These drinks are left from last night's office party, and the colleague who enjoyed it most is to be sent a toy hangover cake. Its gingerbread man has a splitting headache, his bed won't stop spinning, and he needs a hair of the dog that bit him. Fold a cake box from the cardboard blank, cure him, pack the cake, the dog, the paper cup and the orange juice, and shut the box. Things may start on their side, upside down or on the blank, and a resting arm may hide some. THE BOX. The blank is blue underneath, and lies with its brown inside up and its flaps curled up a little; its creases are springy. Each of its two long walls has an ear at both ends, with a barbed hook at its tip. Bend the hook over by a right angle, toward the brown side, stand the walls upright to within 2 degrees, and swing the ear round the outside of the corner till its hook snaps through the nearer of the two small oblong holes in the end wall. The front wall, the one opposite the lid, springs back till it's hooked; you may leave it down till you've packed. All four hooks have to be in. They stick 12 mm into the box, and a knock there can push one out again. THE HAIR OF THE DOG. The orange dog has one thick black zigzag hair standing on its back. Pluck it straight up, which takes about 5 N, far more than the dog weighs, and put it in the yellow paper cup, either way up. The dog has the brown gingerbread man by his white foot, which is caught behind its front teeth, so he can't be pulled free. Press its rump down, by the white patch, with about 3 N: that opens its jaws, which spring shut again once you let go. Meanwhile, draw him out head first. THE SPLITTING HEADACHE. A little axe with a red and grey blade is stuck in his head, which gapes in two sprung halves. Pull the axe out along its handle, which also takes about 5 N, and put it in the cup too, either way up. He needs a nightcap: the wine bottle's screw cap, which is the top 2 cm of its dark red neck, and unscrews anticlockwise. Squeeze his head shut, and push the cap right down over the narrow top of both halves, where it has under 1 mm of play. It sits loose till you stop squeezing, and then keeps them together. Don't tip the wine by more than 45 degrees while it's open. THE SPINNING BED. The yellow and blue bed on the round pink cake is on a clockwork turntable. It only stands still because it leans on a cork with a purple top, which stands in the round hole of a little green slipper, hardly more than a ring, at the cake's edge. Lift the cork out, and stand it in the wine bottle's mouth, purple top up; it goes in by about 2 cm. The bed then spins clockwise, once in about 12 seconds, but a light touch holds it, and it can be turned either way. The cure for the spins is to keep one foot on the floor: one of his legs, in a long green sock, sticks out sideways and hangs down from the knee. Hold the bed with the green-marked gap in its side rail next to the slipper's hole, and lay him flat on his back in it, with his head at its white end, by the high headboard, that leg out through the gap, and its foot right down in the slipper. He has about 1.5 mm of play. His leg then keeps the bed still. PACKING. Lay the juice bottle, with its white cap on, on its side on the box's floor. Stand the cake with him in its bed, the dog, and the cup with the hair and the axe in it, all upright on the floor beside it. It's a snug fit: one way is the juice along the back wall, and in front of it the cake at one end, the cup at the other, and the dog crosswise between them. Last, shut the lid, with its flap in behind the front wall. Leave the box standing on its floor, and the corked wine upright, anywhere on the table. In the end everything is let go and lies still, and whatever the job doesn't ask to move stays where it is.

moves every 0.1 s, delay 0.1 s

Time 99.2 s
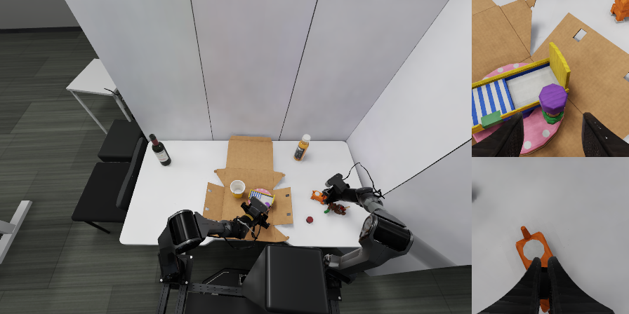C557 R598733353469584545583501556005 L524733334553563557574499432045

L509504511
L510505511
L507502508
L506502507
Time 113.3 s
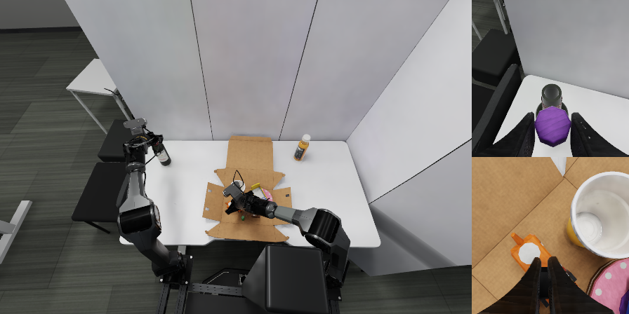C557 R491732342469587539576499565004 L396679398479565573596500528027

R490484503501501506496
R490484503501501507496
R491484503502500506496
R491484503501500506496
R490484503501501506496
R490484503501501506496
R490484503501501507496
R491484503501501506496
R491484503501501506496
R491484503501501506496
R491484503501501506496
R491484503501501506496
R491485503501500506496
R492487503502500505496
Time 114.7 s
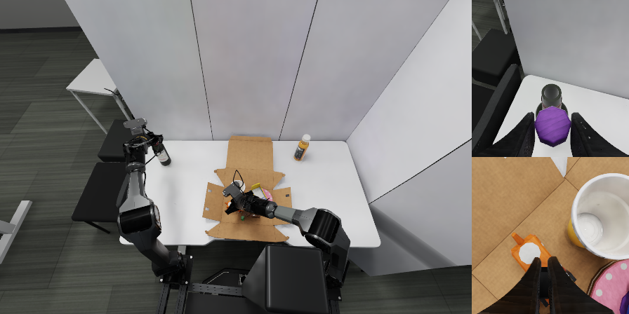C557 R490732342468587539576499565004 L396679398479565573596500528027

R494488503502500504496
R495489503502500504496
R495489503502499504496
R495489503502500504496
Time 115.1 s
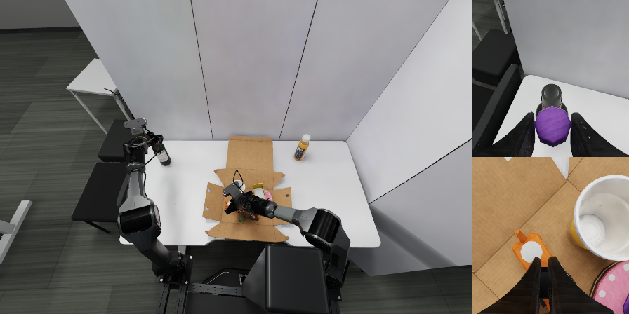C557 R489731342467586539576501564004 L396679398479565573596500528027

R496489503502500503496
R496489503502500503496
R496489503502500503496
R496490503502500503496
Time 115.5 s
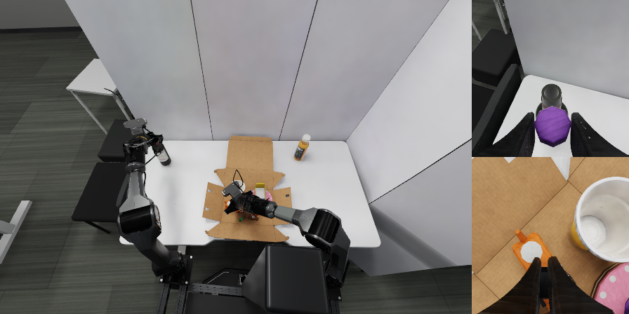C557 R489731342467586539576501564004 L396679398479565573596500528027

R496489503502500503496
R496489503502499503496
R496489503502499503496
R496489503502499503496
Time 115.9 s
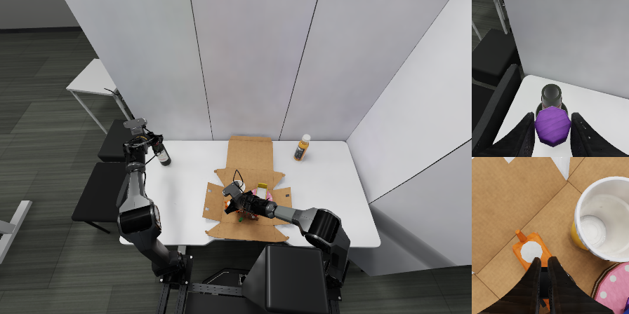C557 R489731342467586539577501564004 L396679398479565573596500528027

R496490503502500503496
R496489503502500503496
R496489503502500503496
R496490503502499503496
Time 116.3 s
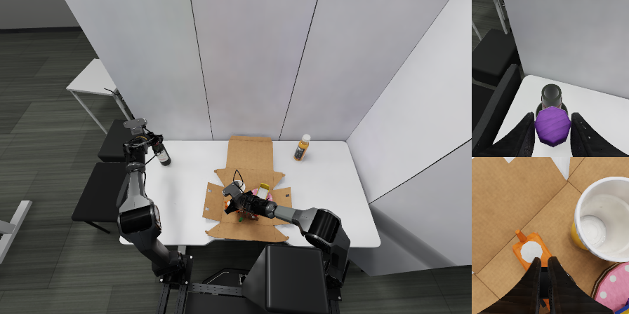C557 R489731342467586539577501564004 L396679398479565573596500528027

R496489503502499503496
R496489503502499503496
R496489503502500503496
R496490503502500503496
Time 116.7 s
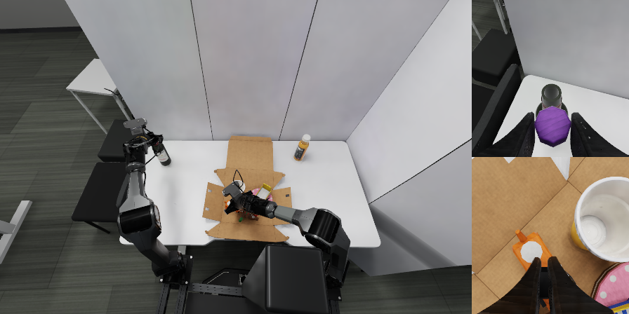C557 R489731342466586539577501564004 L396679398479565573596500528027

R496490503502500503496
R496489502502499503496
R496489503502499503496
R496489503502499503496
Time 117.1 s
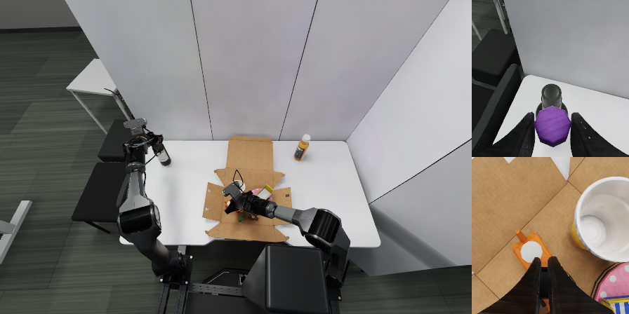C557 R489731342466586539577501564004 L396679398479565573596500528027

R496489503502500503496
R496489503502500503496
R496490503502500503496
R496490503502499503496
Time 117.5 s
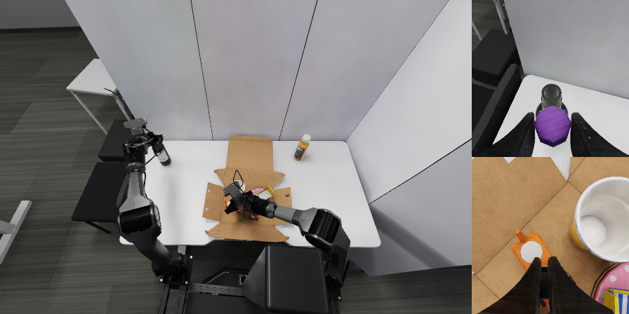C557 R489731342466586539577501564004 L396679398479565573596500528027

R496489503502499503496
R496489503502499503496
R496489503502500503496
R496490503502500503496
